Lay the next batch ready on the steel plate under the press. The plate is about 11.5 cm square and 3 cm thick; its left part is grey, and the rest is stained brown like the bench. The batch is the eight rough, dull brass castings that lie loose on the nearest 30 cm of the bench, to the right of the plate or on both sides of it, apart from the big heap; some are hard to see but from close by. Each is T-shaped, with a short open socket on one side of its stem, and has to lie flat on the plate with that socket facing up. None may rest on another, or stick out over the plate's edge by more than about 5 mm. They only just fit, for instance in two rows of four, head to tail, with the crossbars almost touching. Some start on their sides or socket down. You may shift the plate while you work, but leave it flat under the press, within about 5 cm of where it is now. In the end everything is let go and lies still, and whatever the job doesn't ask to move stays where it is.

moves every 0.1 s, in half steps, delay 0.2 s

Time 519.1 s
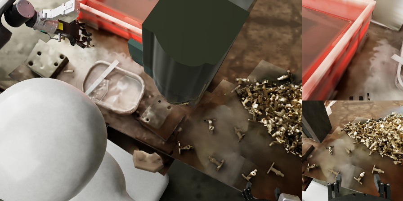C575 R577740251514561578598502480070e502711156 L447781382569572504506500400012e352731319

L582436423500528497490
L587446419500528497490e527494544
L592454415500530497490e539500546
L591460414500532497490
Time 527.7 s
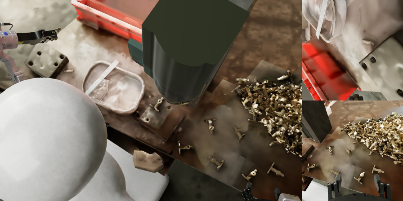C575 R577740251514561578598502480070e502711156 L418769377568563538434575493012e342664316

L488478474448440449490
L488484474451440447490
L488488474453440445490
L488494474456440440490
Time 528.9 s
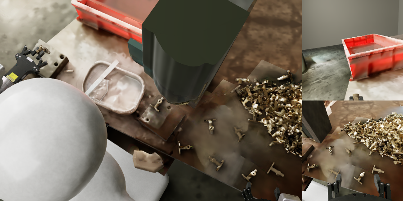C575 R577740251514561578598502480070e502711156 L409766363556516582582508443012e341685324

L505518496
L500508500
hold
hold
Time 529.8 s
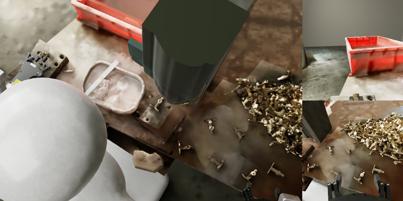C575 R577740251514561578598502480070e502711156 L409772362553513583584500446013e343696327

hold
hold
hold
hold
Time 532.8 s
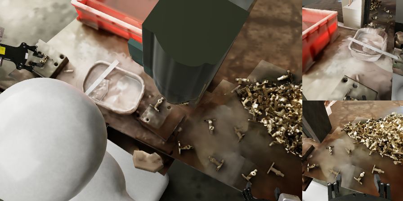C575 R577740251514561578598502480070e502711156 L407774357584555496495500400025e344669324

L503502498499500498481
L500500500500500500489
L500500500500500500494
L500500500500500500494
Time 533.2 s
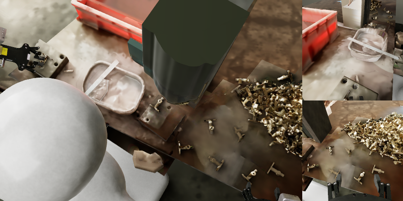C575 R577740251514561578598502480070e502711156 L408775357584554496495500400013e344670324

L500500500500500500494
L500492500
L500482500
L524478509
L550476521
L584476527
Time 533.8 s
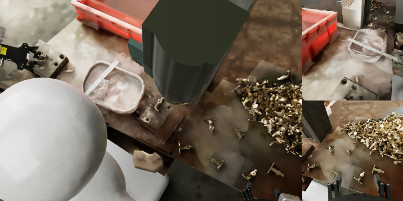C575 R577740251514561578598502480070e502711156 L409773358583555495495499400013e344670324

L607480531503502498490
L624482521502504496490
L629482514
L632482500501504494490
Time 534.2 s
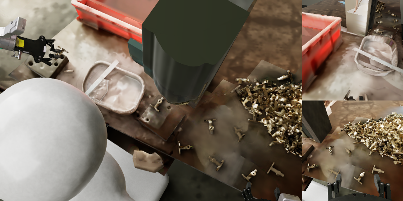C575 R577740251514561578598502480070e502711156 L426771363583556496495500400013e344673325

L630484492501504494490
L631486479
L631484469501504494490
L626484452501506494490
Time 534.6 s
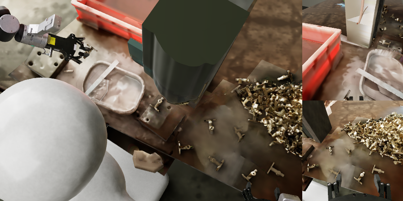C575 R577740251514561578598502480070e502711156 L454770362583556495494500400013e344692328

L620484444501504494490
L611486429499504496490
L606490418499504496490
L594492404500506497490e552594499
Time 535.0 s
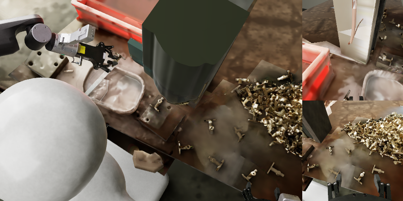C575 R577740251514561578598502480070e502711156 L477769352583556493492500400013e350712331

L584494394500506497490e553594491
L569496388498504497490
L557500379496504498490
L541504386
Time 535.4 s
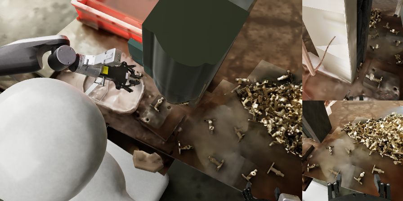C575 R577740251514561578598502480070e502711156 L492769335583555493490501401013e359727331

L529504394498504497490
L514510421
L506512441
L502508472
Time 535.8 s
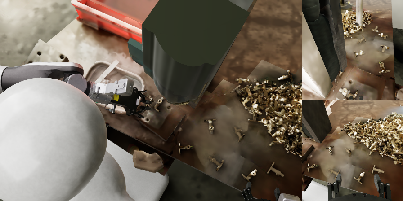C575 R577740251514561578598502480070e502711156 L500770315583555491489501401013e366738327

L501500487
hold
hold
R493510520 L500510497499504498490
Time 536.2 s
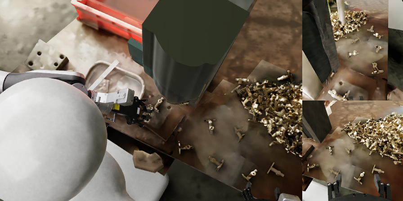C575 R577740251514561578598502480070e503711156 L500772310583554490488500401013e367740326

R484520539 L498522497499506498490
R472540563500498500460 L495530504
R468556575500498500460e519536513 L498524504
R461568583503478508467e559524516 L498514501501500502514
R461570586507460512486 L499506498500500500510
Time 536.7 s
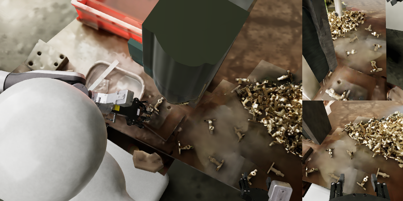C575 R573748262516562577598501479038e508713157 L500776309584553488486500401013e366740326

R466578579507448510495 L494488499500500500507
R466578579509438506500 L488476501
R468580578510446490500 L499472533
R472580580513456473500 L509474563
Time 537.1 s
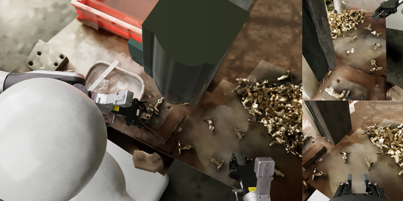C575 R566761277487557581599507510025e524715162 L499775309583554488486500401022e366739326

R466570575510444480500 L517472604503502500540
R460546564505444494500 L520468626504502502540
R494528539500456490500 L515478591506498501534e517492523
R503520525499450498500e530580585 L501470586503500500516e507486520
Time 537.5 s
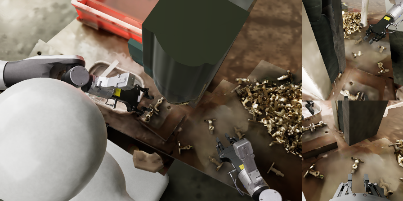C575 R557776292462552576588495547025e547713176 L501770322583554485483499401043e367736331

R502508533501440512500e508646613 L492460600498504501506
R489500553507448520500e510628626 L455442607504502502500
R485496558509456516500e539542628 L421436575504504502500
R497490544508480507500 L416458527505504504500
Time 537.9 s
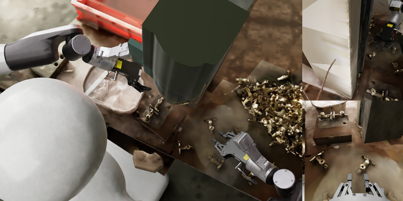C575 R555783294433551554563501578025e557720194 L498761342582555483480499402068e366729336

R512492516 L425478488
R508496504 L456496477e460474480
Re507488502 L484504495e490498490
Re506488501
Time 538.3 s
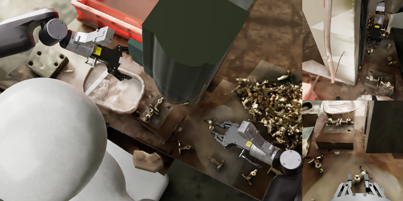C575 R554782300427547549556500583025e561724206 L484755344581557483479501402068e356718335

hold
hold
hold
hold
